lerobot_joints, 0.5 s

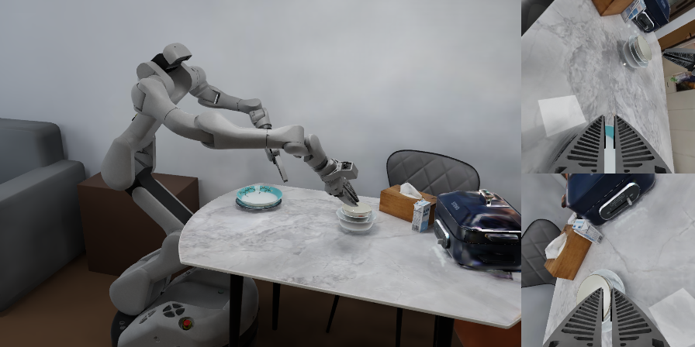R joints 19 -22 -63 -45 114 -51 -21, 746 -10 144, 44 51 -74, 4 -83 -55, 13. L joints 98 58 -32 -126 -125 41 24, 400 228 109, 54 -51 -67, 17 -71 68, 15. Camera 992 -1659 851, -33 88 -34, 94 35 0
{"right_j1.pos": 18.9, "right_j2.pos": -22.4, "right_j3.pos": -63.0, "right_j4.pos": -45.4, "right_j5.pos": 114.0, "right_j6.pos": -50.7, "right_j7.pos": -20.6, "right_grip.pos": 11, "left_j1.pos": 97.9, "left_j2.pos": 58.0, "left_j3.pos": -32.1, "left_j4.pos": -125.5, "left_j5.pos": -124.7, "left_j6.pos": 40.7, "left_j7.pos": 23.6, "left_grip.pos": 13}

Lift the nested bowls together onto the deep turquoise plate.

{"right_j1.pos": 17.7, "right_j2.pos": -23.8, "right_j3.pos": -64.7, "right_j4.pos": -46.4, "right_j5.pos": 109.4, "right_j6.pos": -48.5, "right_j7.pos": -13.4, "right_grip.pos": 18, "left_j1.pos": 85.2, "left_j2.pos": 64.2, "left_j3.pos": -18.9, "left_j4.pos": -123.0, "left_j5.pos": -123.2, "left_j6.pos": 32.5, "left_j7.pos": 24.3, "left_grip.pos": 14}
